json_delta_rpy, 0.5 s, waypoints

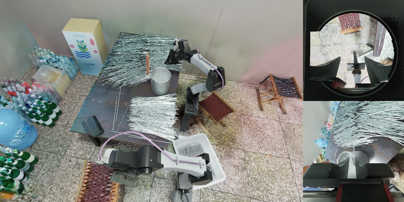R 240 -479 698, 74 -36 -57, -67 -46 -58, 19. L 281 348 805, 49 -2 -87, -1 -100 2, 87. Camera 148 500 1594, 12 -56 -82, -98 -21 0

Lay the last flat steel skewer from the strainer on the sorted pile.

{"right": {"position": {"x": 9.1, "y": -12.1, "z": -11.1}, "rotation": {"roll": 0.1, "pitch": 0.6, "yaw": 0.0}, "grip": 0.23}, "left": {"position": {"x": 0.1, "y": 0.0, "z": 0.3}, "rotation": {"roll": 0.0, "pitch": -0.1, "yaw": 0.0}}}
